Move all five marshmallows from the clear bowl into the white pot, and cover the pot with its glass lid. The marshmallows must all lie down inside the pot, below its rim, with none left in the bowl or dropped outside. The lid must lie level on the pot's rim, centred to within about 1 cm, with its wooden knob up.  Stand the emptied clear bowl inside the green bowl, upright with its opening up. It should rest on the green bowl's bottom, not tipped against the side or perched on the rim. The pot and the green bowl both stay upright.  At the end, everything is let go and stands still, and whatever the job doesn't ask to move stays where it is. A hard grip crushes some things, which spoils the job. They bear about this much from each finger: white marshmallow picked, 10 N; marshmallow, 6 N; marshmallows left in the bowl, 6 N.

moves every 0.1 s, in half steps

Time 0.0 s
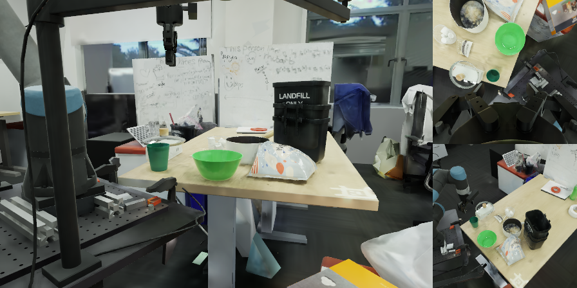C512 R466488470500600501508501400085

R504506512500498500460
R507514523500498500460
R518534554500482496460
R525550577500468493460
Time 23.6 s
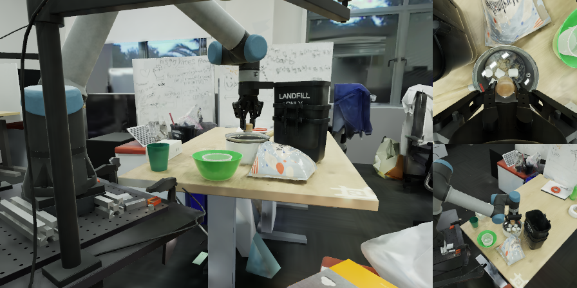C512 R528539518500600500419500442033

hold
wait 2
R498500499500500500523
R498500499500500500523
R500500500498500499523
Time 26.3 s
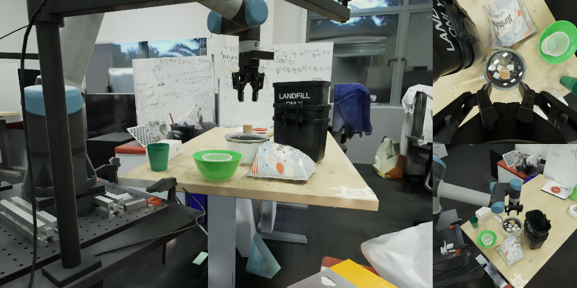C512 R528514518500600499419500442056

hold
hold
hold
hold
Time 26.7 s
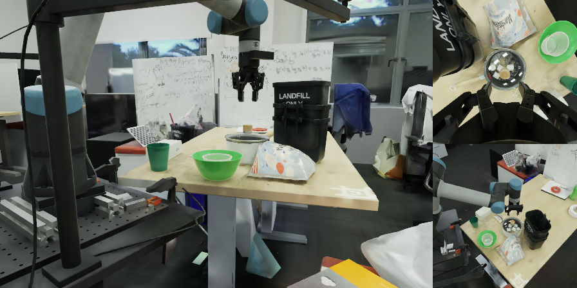C512 R528514518500600499419500442056

hold
hold
hold
hold
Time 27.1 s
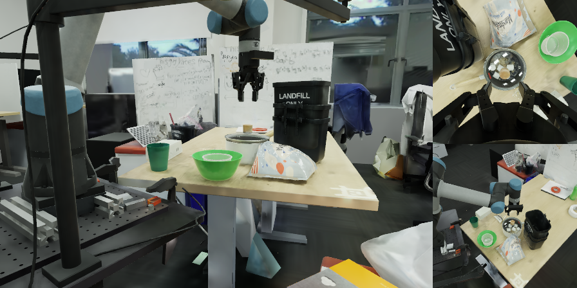C512 R528514518500600499419500442056

done
